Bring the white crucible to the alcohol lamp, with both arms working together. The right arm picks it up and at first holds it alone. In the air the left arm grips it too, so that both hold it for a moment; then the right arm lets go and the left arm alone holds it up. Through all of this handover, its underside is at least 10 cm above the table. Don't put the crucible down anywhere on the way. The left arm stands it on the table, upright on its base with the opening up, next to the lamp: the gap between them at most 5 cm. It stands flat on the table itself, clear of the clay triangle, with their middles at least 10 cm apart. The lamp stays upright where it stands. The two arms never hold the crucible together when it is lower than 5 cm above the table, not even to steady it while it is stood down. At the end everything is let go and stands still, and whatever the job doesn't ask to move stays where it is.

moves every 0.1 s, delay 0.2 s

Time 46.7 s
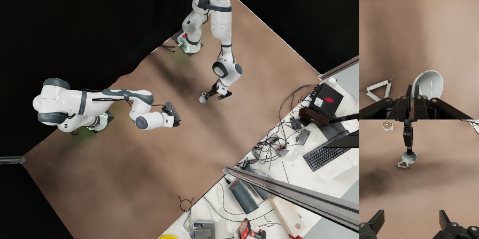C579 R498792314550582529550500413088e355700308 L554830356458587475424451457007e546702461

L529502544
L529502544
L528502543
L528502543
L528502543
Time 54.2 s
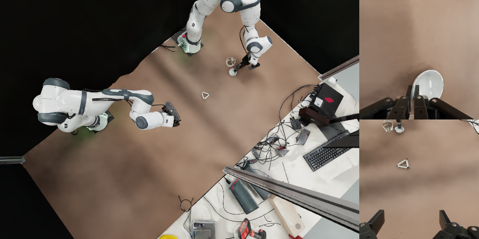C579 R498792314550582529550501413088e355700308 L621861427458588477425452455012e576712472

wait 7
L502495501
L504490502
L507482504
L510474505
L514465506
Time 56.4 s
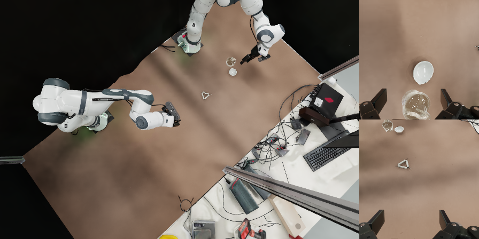C579 R498792314550582529550501413088e355700308 L631837432458588477425453455087e567706477

L501496500
L501496500
L501497500
L502497500
L501498499
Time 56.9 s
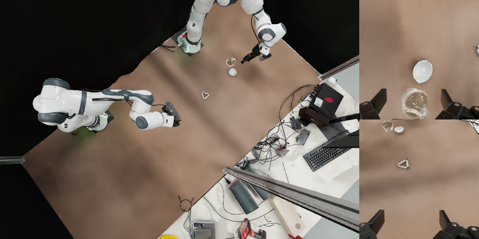C579 R498792314550582529550501413088e355700308 L632835433458588477425452454087e567706477

hold
hold
hold
hold
hold
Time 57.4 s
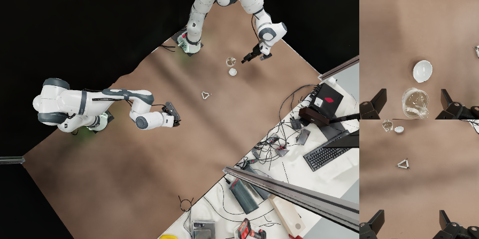C579 R498792314550582529550501413088e355700308 L632835433458588477425452454087e567706477

hold
hold
hold
hold
hold
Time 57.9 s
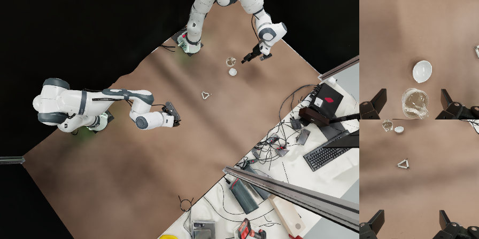C579 R498792314550582529550501413088e355700308 L632835432458588477425452454087e567706477

hold
hold
hold
hold
hold
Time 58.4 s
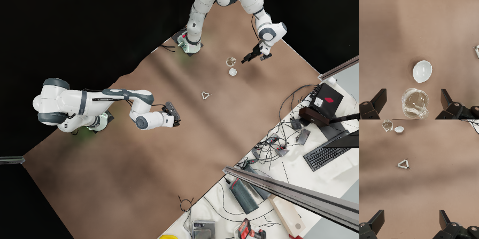C579 R498792314550582529550501413088e355700308 L632835432458588477425452454087e567706477

hold
hold
hold
hold
hold
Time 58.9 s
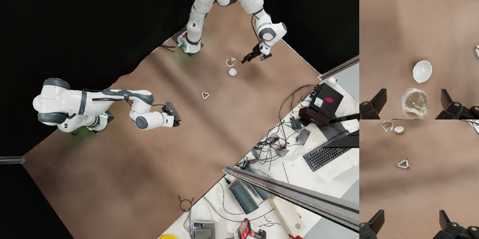C579 R498792314550582529550501413088e355700308 L632835432458588477425452454087e567706477

done
